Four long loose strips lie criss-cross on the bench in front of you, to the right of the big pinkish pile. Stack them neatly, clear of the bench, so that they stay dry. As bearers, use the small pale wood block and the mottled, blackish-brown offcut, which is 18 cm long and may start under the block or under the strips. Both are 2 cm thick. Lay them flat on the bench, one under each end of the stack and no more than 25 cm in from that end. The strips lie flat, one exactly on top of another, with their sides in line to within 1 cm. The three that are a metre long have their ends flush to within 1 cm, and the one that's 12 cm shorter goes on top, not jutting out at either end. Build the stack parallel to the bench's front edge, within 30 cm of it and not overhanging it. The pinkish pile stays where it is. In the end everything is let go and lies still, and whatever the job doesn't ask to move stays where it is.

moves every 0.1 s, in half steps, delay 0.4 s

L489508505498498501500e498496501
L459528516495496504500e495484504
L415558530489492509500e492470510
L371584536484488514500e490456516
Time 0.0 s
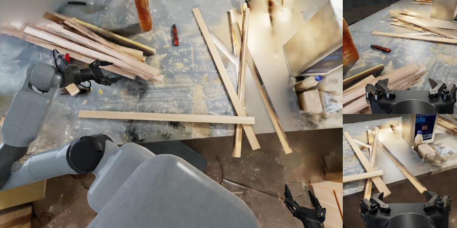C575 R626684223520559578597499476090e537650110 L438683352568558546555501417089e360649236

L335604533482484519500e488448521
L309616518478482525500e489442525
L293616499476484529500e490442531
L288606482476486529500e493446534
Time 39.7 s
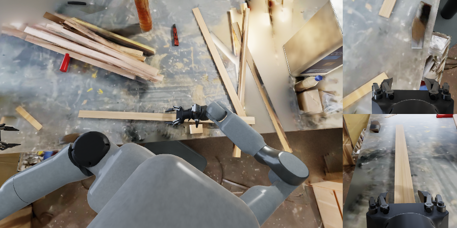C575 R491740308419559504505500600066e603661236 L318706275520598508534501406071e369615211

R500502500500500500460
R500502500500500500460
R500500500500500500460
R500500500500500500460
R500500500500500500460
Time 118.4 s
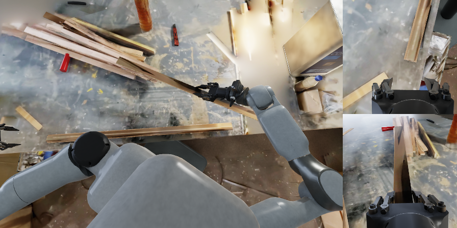C575 R530705335426559533541501591040e614639225 L318706275520598508534501406072e369615211

R469490494503494501490
R468492492503494501490
R467494491502494499490
R468494492502494499490
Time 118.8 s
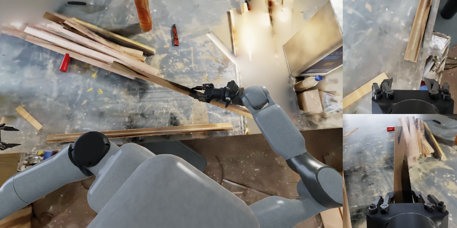C575 R524705333425559530537501593040e613639227 L318706275520598508534501406072e369615211

R465492491503494501490
R466492493503494501490
R467492491503492501490
R471492493503494501490
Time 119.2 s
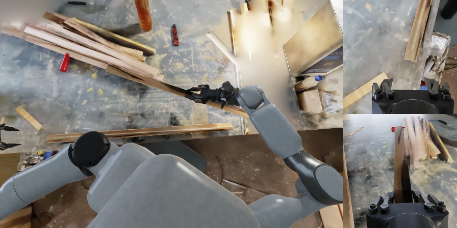C575 R519706331424559527534501594040e612639228 L318706275520598508534501406072e369615211

R470494492501494502490
R467494491501494502490
R466494489503494501490
R466494489503494501490
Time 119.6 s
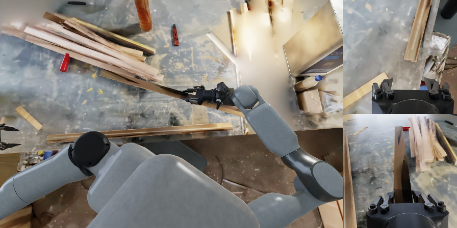C575 R514706329423559524530500595040e611640230 L318706275520598508534501406072e369615211

R468496488503494501490
R469496490503494501490
R466496489503494501490
R470494492503494501490
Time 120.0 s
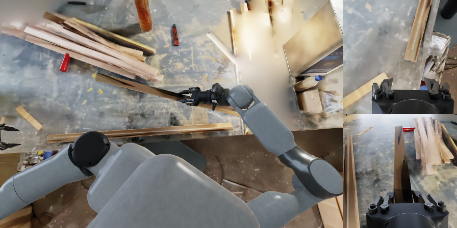C575 R508707327422559521527501596040e611640232 L318706275520598508534501406072e369615211

R471494489501494502490
R471496489
R469498485501494502490
R467496484503492501490
